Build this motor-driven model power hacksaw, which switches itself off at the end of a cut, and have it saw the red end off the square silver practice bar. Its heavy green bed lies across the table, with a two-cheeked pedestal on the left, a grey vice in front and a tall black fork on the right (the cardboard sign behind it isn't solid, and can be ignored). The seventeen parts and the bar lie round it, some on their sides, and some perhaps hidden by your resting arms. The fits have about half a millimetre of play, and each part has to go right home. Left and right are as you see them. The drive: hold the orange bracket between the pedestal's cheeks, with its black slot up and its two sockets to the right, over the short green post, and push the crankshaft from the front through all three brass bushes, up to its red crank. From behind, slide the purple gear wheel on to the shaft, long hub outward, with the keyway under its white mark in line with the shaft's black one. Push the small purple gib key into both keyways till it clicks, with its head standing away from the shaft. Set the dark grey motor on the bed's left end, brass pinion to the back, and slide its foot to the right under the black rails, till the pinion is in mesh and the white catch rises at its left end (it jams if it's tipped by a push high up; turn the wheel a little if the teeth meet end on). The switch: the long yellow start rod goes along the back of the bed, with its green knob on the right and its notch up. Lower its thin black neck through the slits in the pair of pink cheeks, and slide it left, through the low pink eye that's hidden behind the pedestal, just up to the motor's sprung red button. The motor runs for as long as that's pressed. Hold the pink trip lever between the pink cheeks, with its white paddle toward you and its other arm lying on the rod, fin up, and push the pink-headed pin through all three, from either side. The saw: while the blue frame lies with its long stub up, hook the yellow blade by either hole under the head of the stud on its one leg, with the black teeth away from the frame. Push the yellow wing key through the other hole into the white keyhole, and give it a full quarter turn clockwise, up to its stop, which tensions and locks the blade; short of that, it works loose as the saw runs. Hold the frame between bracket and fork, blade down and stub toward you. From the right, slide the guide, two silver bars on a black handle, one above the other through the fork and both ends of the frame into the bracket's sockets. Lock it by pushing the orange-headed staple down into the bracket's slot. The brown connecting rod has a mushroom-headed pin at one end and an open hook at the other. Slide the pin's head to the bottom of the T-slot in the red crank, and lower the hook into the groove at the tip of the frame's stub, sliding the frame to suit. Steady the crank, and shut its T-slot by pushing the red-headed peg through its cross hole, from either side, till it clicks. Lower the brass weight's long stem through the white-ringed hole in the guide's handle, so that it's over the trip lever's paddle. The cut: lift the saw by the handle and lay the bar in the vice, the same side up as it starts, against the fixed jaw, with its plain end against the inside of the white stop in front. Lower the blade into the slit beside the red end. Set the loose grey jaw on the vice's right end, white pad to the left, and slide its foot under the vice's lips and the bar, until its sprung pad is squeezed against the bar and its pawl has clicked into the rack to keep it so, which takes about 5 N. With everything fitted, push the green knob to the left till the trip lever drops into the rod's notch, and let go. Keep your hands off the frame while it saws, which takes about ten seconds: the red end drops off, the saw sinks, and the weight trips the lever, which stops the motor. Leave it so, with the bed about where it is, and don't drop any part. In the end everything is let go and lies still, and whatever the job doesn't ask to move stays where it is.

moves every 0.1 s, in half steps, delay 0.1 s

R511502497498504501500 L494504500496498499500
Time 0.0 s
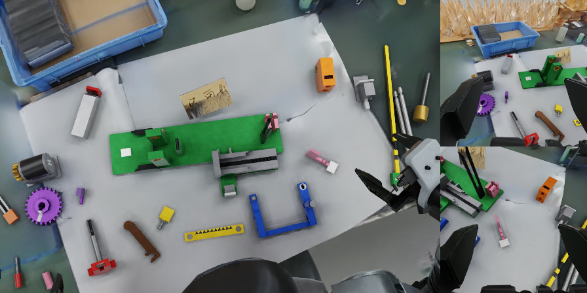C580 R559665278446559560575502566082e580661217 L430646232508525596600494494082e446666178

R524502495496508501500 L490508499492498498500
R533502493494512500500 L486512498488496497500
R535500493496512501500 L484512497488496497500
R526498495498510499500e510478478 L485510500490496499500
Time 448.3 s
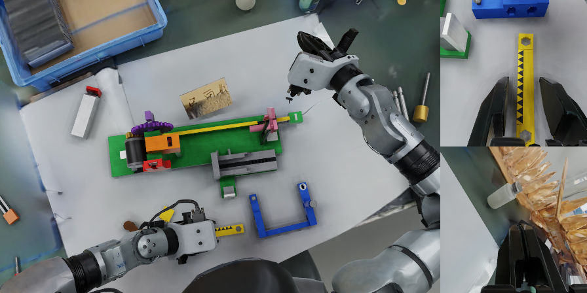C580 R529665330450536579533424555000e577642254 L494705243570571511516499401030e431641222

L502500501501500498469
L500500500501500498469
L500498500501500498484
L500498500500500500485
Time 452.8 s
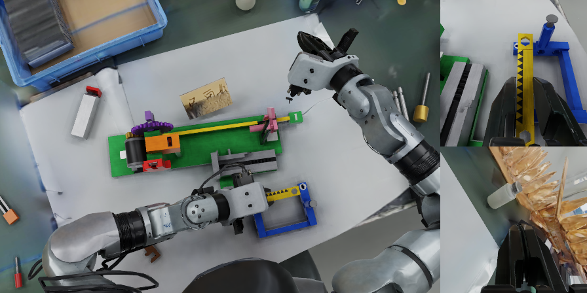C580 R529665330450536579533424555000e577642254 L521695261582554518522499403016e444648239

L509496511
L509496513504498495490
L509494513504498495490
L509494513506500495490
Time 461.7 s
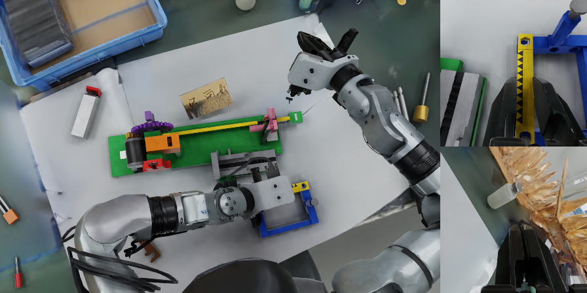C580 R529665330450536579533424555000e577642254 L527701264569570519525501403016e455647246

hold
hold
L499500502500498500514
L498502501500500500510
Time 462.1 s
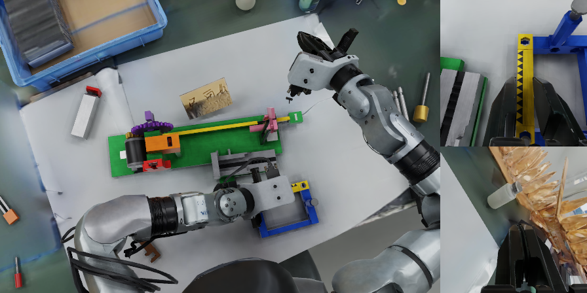C580 R529665330450536579533424555000e577642254 L526702264569570520526502403017e455648246

L498500499500500500506
L509486505504500495500
L511486505504500495500
L512486503502500494500
L512486503502500494500
L511486505502500494500
L511486505504500495500
L511486505502500492500
L511486505502500492500
L512486503502502494500
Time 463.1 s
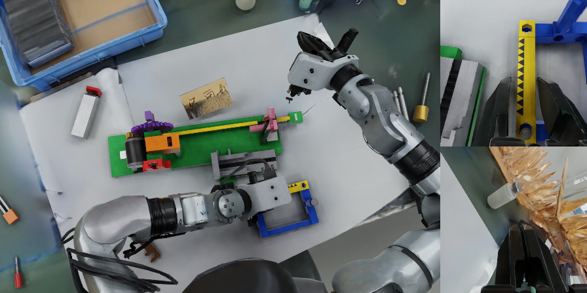C580 R529665330450536579533424555000e577642254 L524704263566572519527501404025e455648246

L511484505504502495500
L511484505504500495500
L511484505504500495500
L511484505504500495500
L511484505504502493500
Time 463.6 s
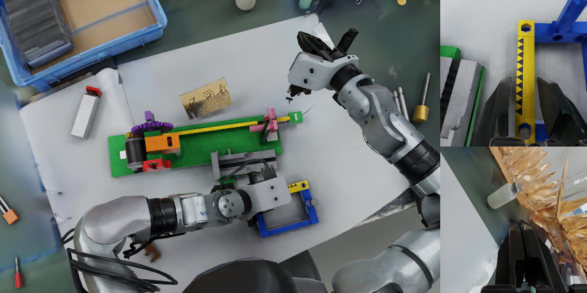C580 R529665330450536579533424555000e577642254 L524704263566572519527501404025e455648246

L513484506502502492500
L513484506502502492500
L511486505504500495500
L513484506504500495500
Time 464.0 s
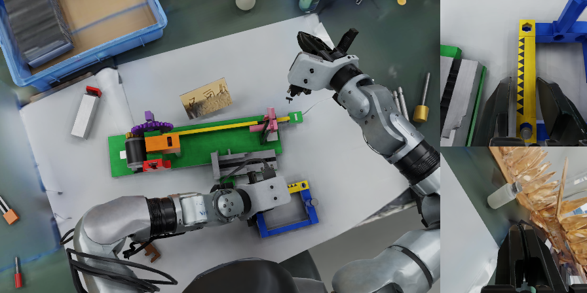C580 R529665330450536579533424555000e577642254 L524704263566572519526501404025e455648246

L513484504504500495500
L512484503502502494500
L512484503502502492500
L511484505502500492500
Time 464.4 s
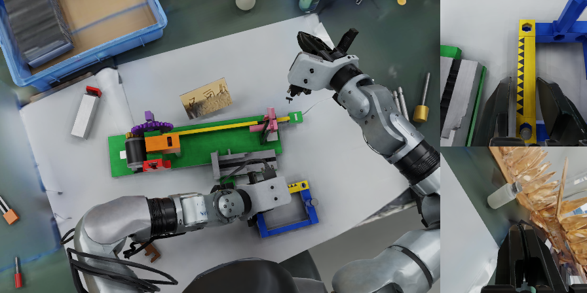C580 R529665330450536579533424555000e577642254 L524704263566572519526501404025e455648246

L512484508504500493500
L513484506504500495500
L513484506504500495500
L511484505502500494500
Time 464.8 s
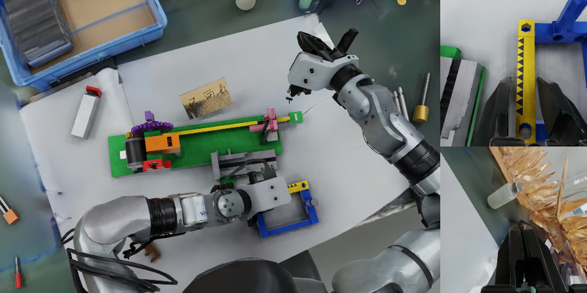C580 R529665330450536579533424555000e577642254 L524704263566572519526502404025e455648246

L511484505502500492500
L513484504502502492500
L513464506504500493511
L513446506504500493511
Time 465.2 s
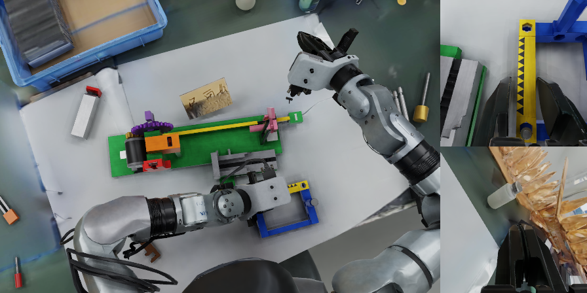C580 R529665330450536579533424555000e577642254 L524704263566572519526502404028e454647246

L518416497501506488506
L522398490499510483500
L527398479498518472500
L532406468498526462500
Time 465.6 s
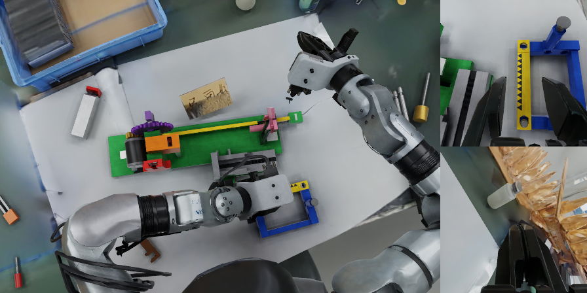C580 R529665330450536579533424555000e577642254 L525693263569570517523501403035e452642246

L530416467502528457500
L527420470507528454500
L520422473509524453500
L515422475512522451500
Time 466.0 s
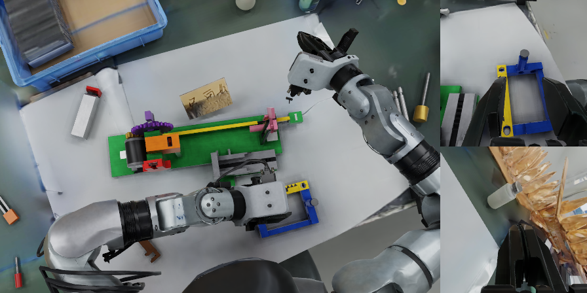C580 R529665330450536579533424555000e577642254 L527681256586551504508495400035e446641242

L507422481516518451500
L501424484520514452500
L488428492524506453500
L480430496526500453500
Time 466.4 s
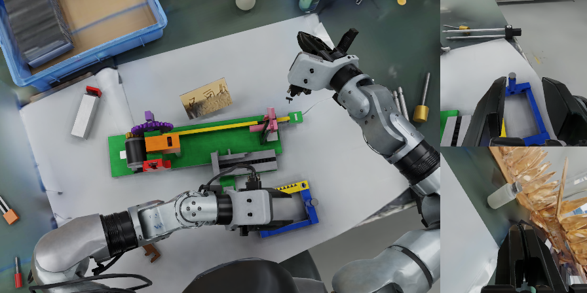C580 R529665330450536579533424555000e577642254 L525672254596528501501501400035e440645236

L477442502524494461500
L476452504521490471500
L476460505519488478500
L477464506516488480500
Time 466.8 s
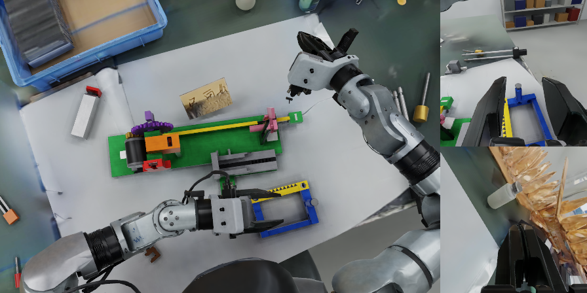C580 R529665330450536579533424555000e577642254 L520668255599513510509509401035e436648228

L477470508513488483500
L475476507512486487500
L472480511512482489500
L473480507509482490500
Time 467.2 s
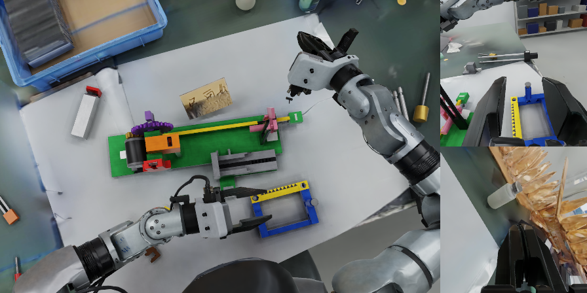C580 R529665330450536579533424555000e577642254 L515667256598508520518512402035e434648224

L480478505509488490500
L480482505507488491500
L477486506506486493500
L473490507506484495500
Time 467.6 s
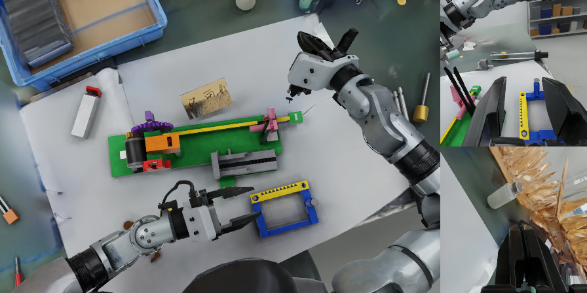C580 R529665330450536579533424555000e577642254 L510668258595507530529513405035e432648219

L474490505504484495500
L478490504504486495500
L479492502501486496500
L479496500501486498500
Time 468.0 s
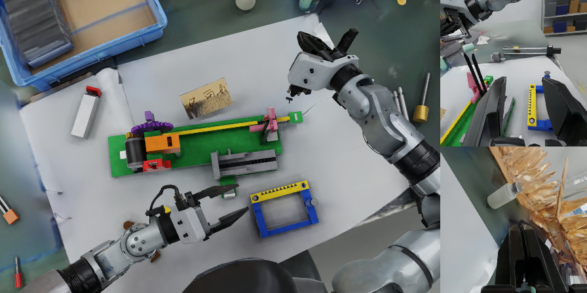C580 R529665330450536579533424555000e577642254 L505669259591508541540514409035e430646215

L475498499498484499500
L475498499498484499500
L479496500501488498500
L482498499499488498500
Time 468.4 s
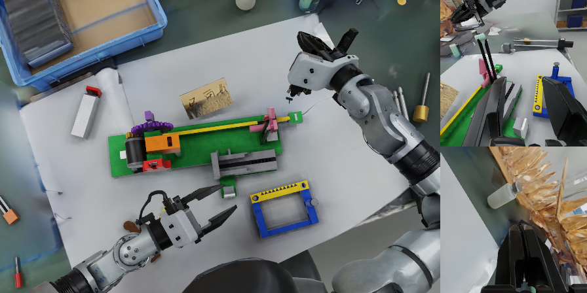C580 R529665330450536579533424555000e577642254 L500672260586512549548513413035e429645211

L480502498498486499500
L476504497496484501500
L476502495496486501500
L480500496496488501500
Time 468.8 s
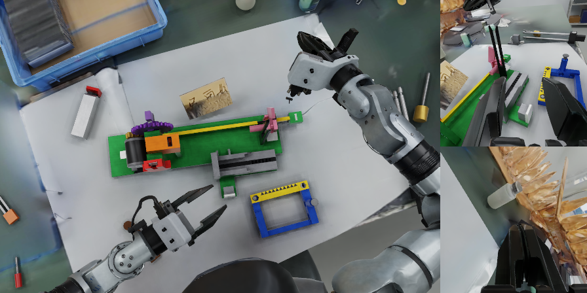C580 R529665330450536579533424555000e577642254 L495674260581516557555511418035e429643208

L482502497496488501500
L483506495494488500500
L479508494493486502500
L477508493493486502500
